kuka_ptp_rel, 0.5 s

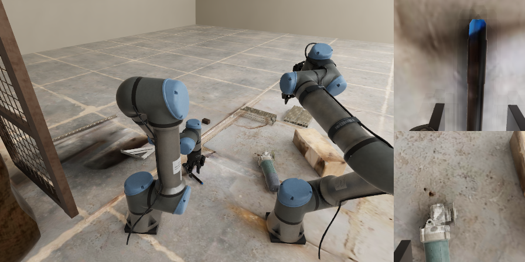R joints -72 -53 -113 -76 81 15, 372 -365 428, 48 -1 -88, -1 -100 1, 88. L joints -101 -90 -143 -37 90 -54, 303 108 26, 0 0 -100, 67 -74 0, 47. Camera -706 17 900, 86 6 -51, 8 -100 0

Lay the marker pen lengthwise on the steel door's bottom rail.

L: PTP_REL {A1 0.00, A2 -0.97, A3 -0.30, A4 1.26, A5 0.00, A6 -0.03}
L: GRIP(47.9)
